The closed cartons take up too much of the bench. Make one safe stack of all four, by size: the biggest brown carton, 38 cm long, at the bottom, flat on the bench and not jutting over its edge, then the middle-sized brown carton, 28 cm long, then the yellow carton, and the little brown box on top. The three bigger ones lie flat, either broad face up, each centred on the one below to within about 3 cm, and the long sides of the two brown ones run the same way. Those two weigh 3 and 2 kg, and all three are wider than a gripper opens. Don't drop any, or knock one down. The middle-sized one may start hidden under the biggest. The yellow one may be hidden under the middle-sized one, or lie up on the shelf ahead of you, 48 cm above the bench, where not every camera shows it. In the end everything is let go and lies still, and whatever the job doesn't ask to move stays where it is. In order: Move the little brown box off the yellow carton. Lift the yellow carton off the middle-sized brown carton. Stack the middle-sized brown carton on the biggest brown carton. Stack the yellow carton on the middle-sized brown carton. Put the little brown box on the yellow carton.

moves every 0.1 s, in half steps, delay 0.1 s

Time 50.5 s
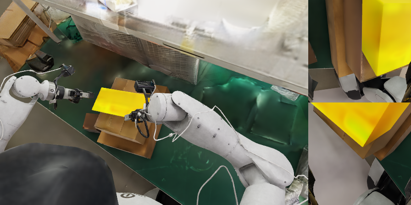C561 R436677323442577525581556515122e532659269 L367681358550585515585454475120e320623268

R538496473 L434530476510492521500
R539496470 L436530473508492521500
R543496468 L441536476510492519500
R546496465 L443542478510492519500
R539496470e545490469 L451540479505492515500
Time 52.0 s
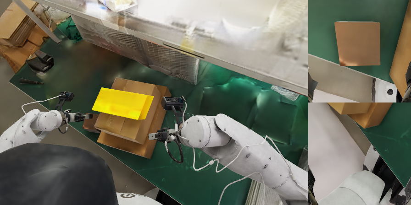C561 R460674303442577525581557515122e555656249 L343716352512592538599494485120e314625257

R511500494 L502532500501498504500
R511500494 L498528502
R511500496 L502526500500498502500
R507500497 L500522500
R507500497 L500518500500500502500
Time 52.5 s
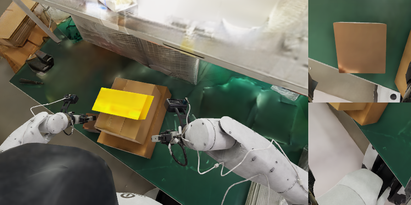C561 R462674301442578525581556515122e558654247 L343722352510591539599496486120e315627259

R506500497e511488492 L500516500
R506500497e513486492 L500514500500500502500
R507500497 L500516500501498504500
R506500497 L500514500
L502510498
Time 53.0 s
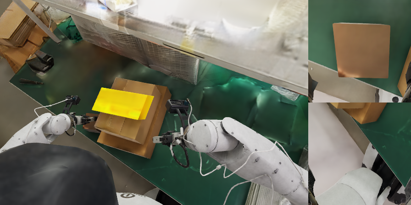C561 R463674300442578525581556515122e559652246 L343725352507591540599498487120e316628261

L500504498
L500504500
L500502500
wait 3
L501530506
L503558514
L502568512
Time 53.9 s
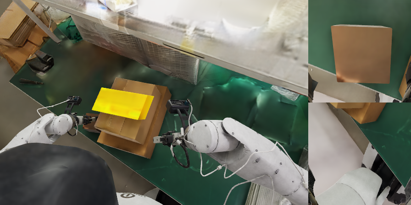C561 R463674300442578525581556515121e560652245 L343729353507591541599498487120e317630262

L500562510
L499536506
L500524502
L501520506
L502516502500500498460
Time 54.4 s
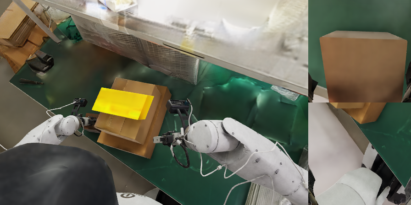C561 R463674300442578525581556515121e560652245 L343739356507591540599499487120e321636267

L502506500500500498460
L496502499500500500461
L496502499500500502464
L496502499500500502464
L495502497500500500464
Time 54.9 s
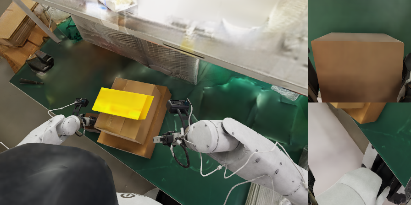C561 R463674300442578525581556515121e560652245 L344740356508591541599498486106e321636267

L495492497
L495482497
L498460500
L501440506
L502454510
L502478512
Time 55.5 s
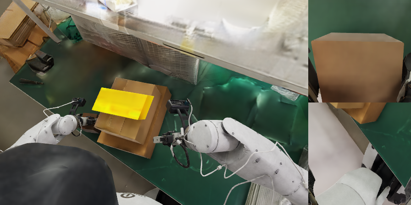C561 R463674300442578525581556515121e560652245 L343733355507591540599498486106e319633265

L503492506
L503492506
L503492506
L501492506
L501494506
L501496504
